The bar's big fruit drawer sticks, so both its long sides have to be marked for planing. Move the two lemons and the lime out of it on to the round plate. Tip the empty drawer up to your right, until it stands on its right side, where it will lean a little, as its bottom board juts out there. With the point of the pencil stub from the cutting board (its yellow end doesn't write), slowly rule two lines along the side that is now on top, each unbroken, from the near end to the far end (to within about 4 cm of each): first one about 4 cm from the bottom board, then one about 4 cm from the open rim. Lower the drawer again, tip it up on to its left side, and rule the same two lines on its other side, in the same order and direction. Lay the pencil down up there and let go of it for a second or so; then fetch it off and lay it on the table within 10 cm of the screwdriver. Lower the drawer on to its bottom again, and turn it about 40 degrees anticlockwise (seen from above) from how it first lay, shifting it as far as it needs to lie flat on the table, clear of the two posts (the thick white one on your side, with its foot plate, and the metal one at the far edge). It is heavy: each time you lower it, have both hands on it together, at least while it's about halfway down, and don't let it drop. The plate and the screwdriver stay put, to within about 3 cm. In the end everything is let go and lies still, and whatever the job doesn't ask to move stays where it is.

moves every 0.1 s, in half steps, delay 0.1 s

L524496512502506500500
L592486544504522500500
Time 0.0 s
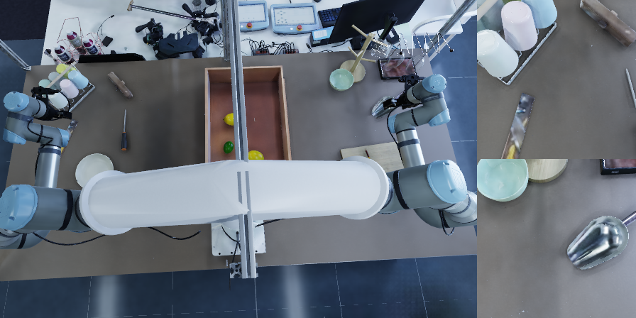C573 R682851426494598516600506503088 L287846410501597525600500496088

L700474583510546500500
L692474579508544500500
L799462596514566498500
L742470569510552498500
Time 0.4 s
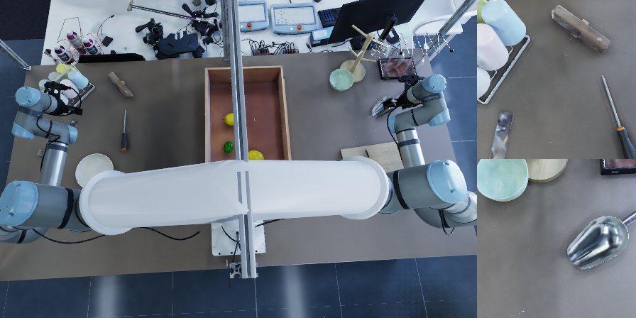C573 R682851426494598516600506503088 L303844418505596527599500483088

L858458566516574494500
L788466544512560494500
L722474527510546494500
L824460502514566488500
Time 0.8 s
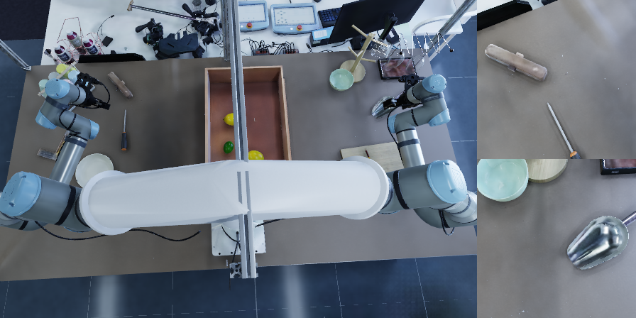C573 R682851426494598516600506503088 L338840426513595529591500458088

L758468493512552490500
L710472491510542490500
L818452452514562482500
L756460455510550484500
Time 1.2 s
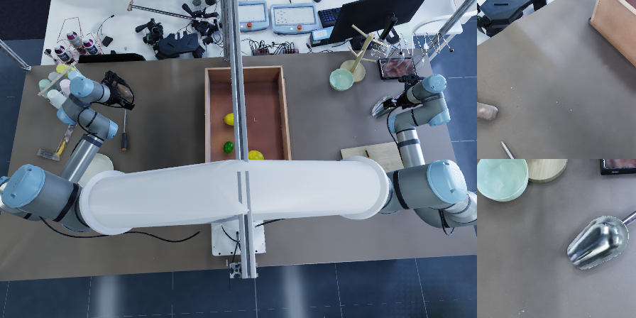C573 R682851426494598516600506503088 L368836426524593530580499440088

L708466459508542488500
L803440406512560478500
L740450419510548482500
L694456431508540484500
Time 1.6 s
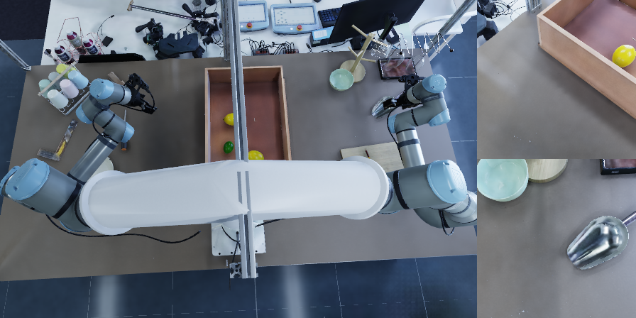C573 R682851426494598516600506503088 L399831420536589527565497424088

L767428373510556474500
L709440395508546478500
L781406330512562466500
L717422361508550472500
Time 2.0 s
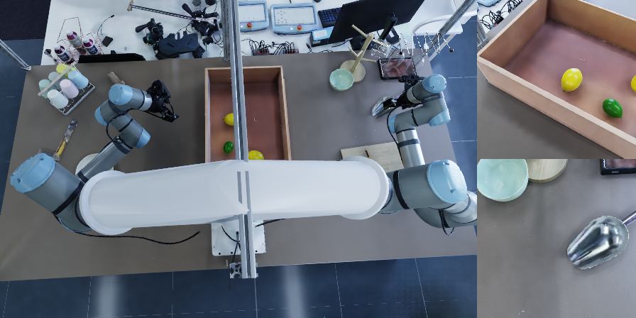C573 R682851426494598516600506503088 L428824408548585522548495412088

L739398319510556466500
L673420361506542474500
L669412347506542472500
L633422369504536476500
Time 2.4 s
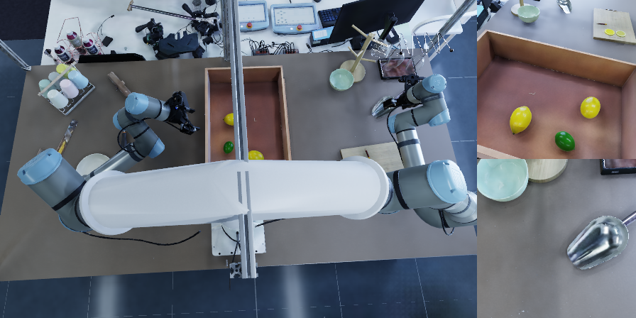C573 R682851426494598516600506503088 L455814390562577513527494404088

L595442403504526482500
L560460436502518488500
L532476464502510492500
L516488482502504496500
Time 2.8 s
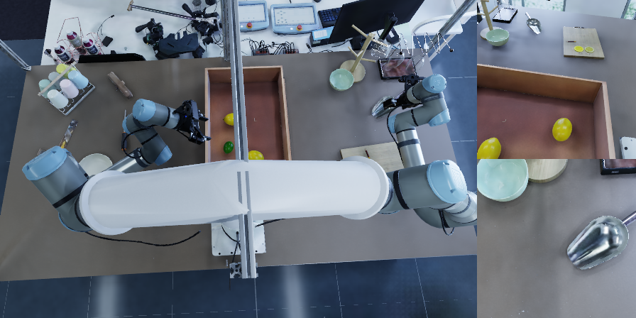C573 R682851426494598516600506503088 L468807377570572506515494401088

L508492490
L504496494
L502496498
hold
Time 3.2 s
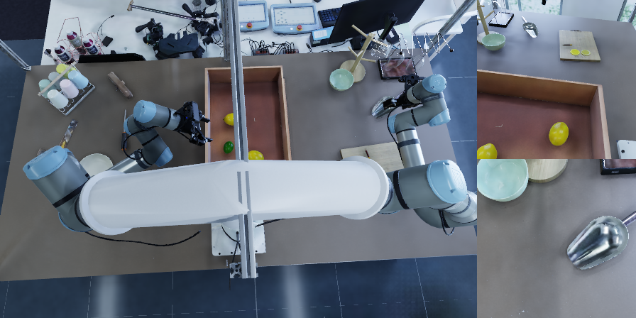C573 R682851426494598516600506503088 L469806376570571506514494401088

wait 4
L504520510498498504500
L516572534492490514500
L530650564484478532500
L542736584478468552500
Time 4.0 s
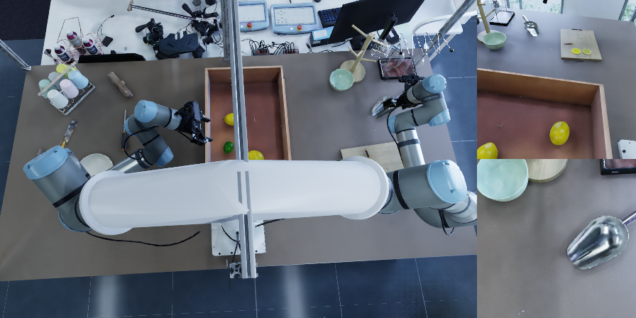C573 R682851426494598516600506503088 L470808377569572506516493401088

L536710570482472546500
L530764564480470562500
L520700540484478548500
L510746528482478562500
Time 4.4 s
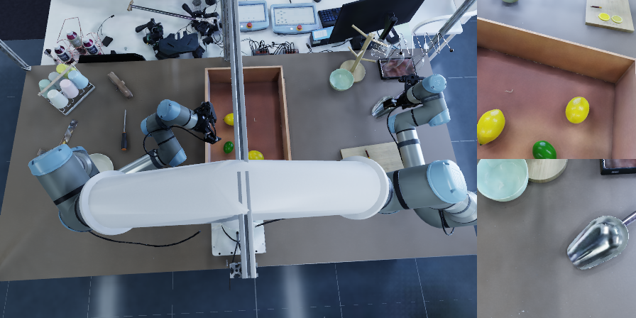C573 R682851426494598516600506503088 L475838387550587507531490406088

L498772508482480574500
L494724500486484562500
L484728484488488568500
L476702470490492566500
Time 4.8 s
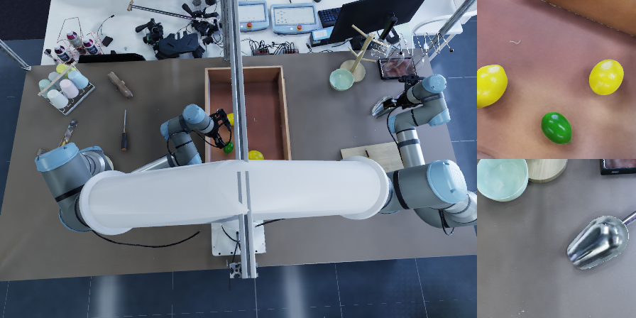C573 R682851426494598516600506503088 L475867389524597504541493409088

L476666468492496556500
L482616472494498542500
L488570480496500526500
L494538488498500514500
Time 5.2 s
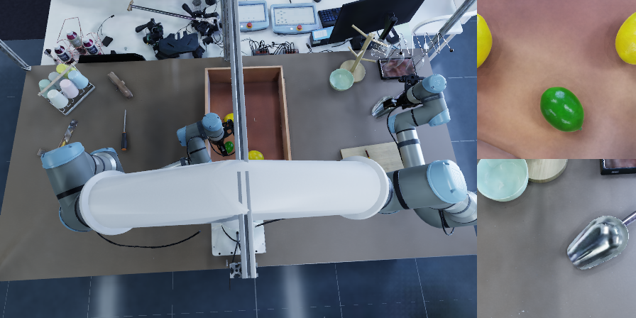C573 R682851426494598516600506503088 L472884386504600501544499410088

L496518494498500506500
L498510496
L500506498
hold
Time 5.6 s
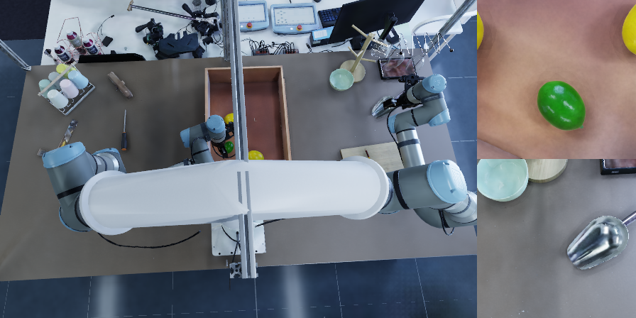C573 R682851426494598516600506503088 L472887385500600500544500410088

hold
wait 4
L506496502500492500500
L524490504498476498500
L548482508494454498500
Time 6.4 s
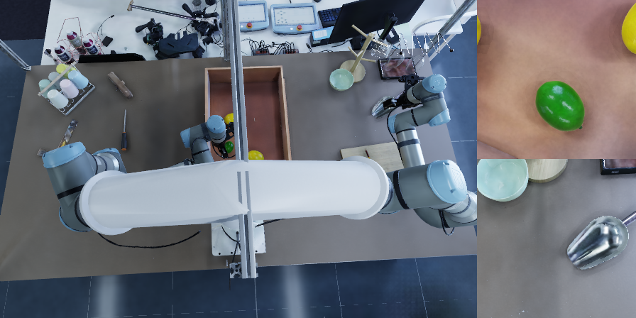C573 R682851426494598516600506503088 L472888385500600500545500410088

L566476510492434498500
L574472514490426498500
L566474512490434498500
L548480510494452498500
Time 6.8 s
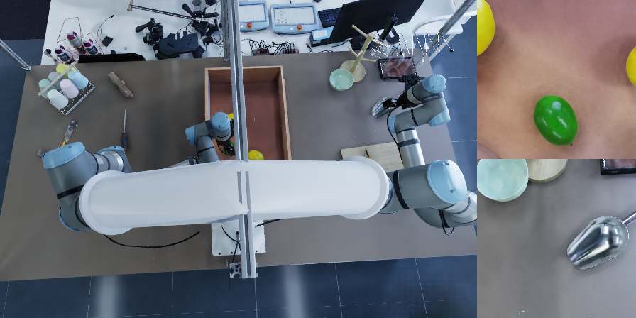C573 R682851426494598516600506503088 L480885386502600496566496425087

L528488508496470498500
L514492506498484500500
L506496504498492500500
L502498504
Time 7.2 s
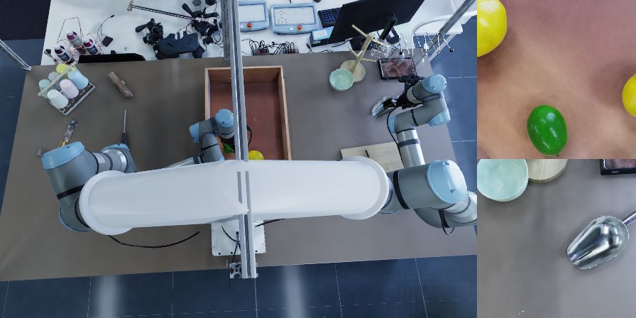C573 R682851426494598516600506503088 L484884386503600495575494434087

hold
hold
hold
L494502498502494502500
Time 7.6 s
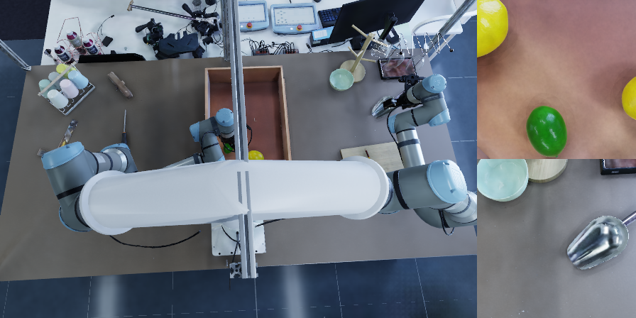C573 R682851426494598516600506503088 L484883387503600494576494435087

L488508490504478504500
L478516480506458506500
L468522468508442506500
L464526462508434508500
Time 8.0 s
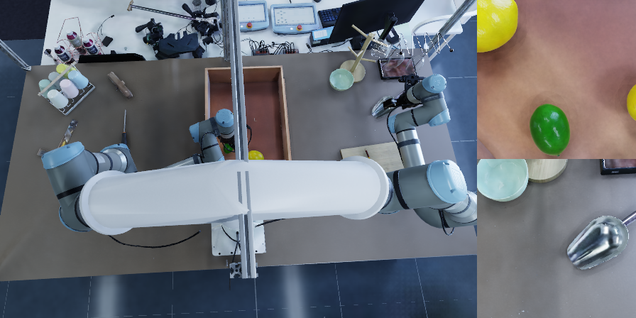C573 R682851426494598516600506503088 L483884386502600496581496441087

L466522466508442506500
L476516474506458504500
L484510482504474502500
L492506488502488502500
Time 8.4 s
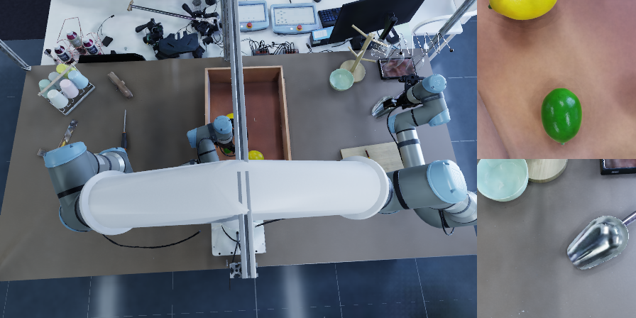C573 R682851426494598516600506503088 L479886383500600500593500462087

L496504492
L498504494
L498504494
L498502494
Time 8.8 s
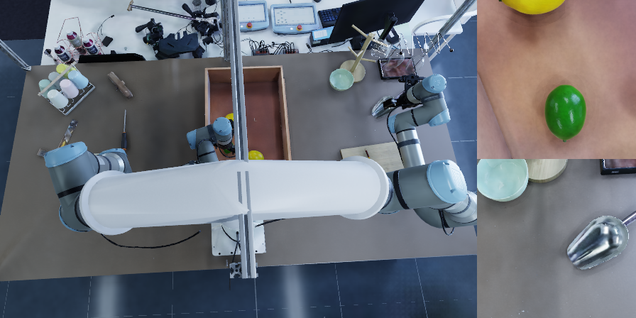C573 R682851426494598516600506503088 L478887382500600500594500466087

L498502496
hold
hold
hold
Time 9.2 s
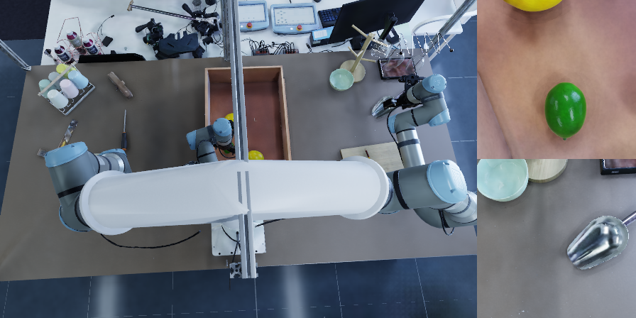C573 R682851426494598516600506503088 L478887381499600500594501466087

hold
L506506510
L510512520
L514520528
L518522536
L516520534
L514524532
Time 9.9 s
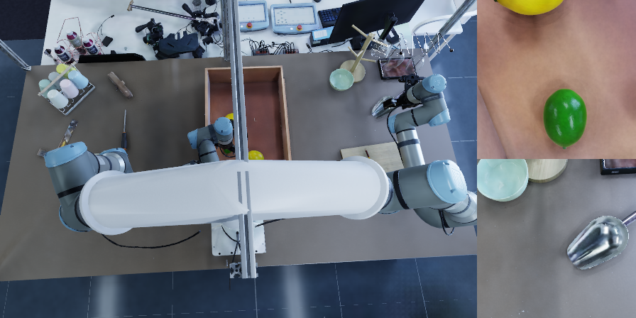C573 R682851426494598516600506503088 L479889384499600500594501466087

L512528530
L512532528
L512534526500502498500
L512532524
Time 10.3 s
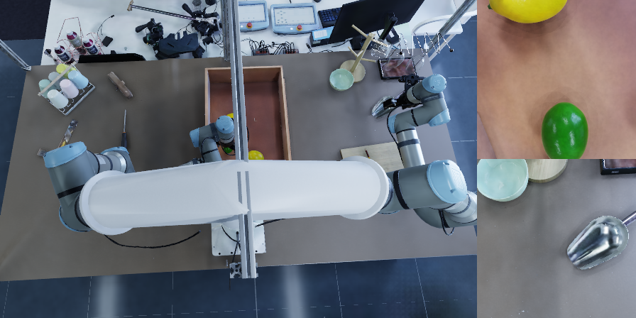C573 R682851426494598516600506503088 L481893387499600500594501466087

L512530524
L510524520
L506524516
L504522512
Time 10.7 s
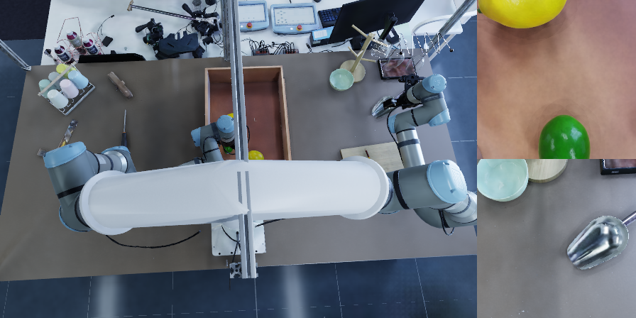C573 R682851426494598516600506503088 L482897389500600500594500465087

L504522508
L502522506
L504520504
L504520502
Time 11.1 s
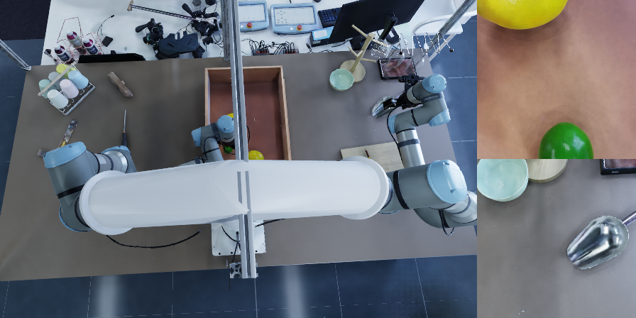C573 R682851426494598516600506503088 L482900390500600500594500465087

L504518500
L504516502
L504512502
L502508502500500500460
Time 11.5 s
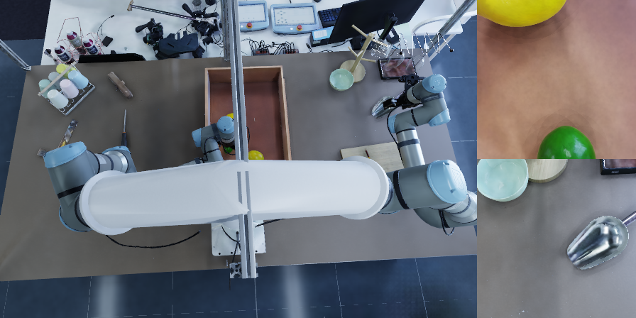C573 R682851426494598516600506503088 L482902390500600500594500465087

L504504502500500500460
L504502500500500500460
hold
L504500500500500500460
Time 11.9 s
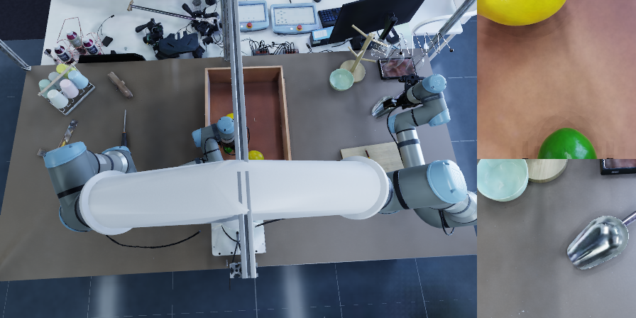C573 R682851426494598516600506503088 L482903390500600500594500465067

L502498500500498500460
L502498500500498500460
L502498500500498500460
L500500500500500500460
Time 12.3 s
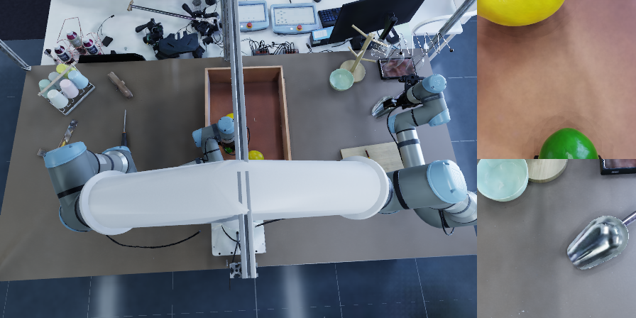C573 R682851426494598516600506503088 L482903390500600500594500465053

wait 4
L498488500
L498476500
L498470500
L500474502
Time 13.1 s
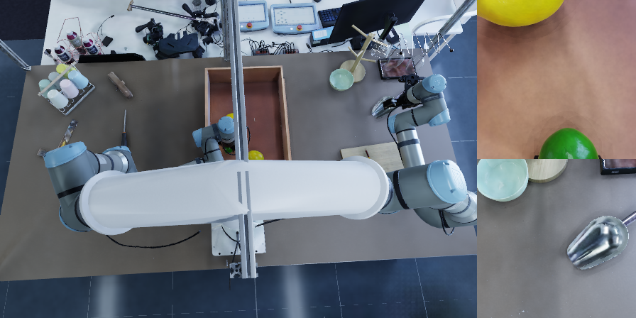C573 R682851426494598516600506503088 L482902390500600500594500465053

L498480504
L498488504
L500492504
L500494504
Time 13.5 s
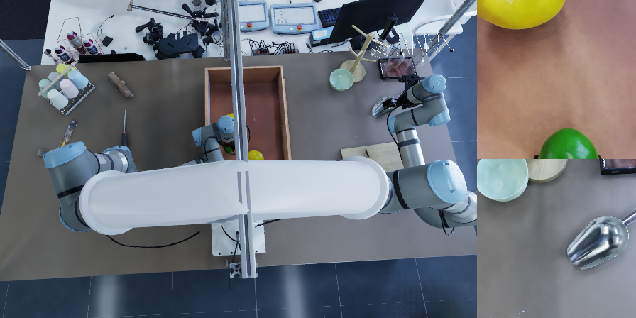C573 R682851426494598516600506503088 L482899390500600500593500464053

L500496502
L500496502
hold
hold
hold
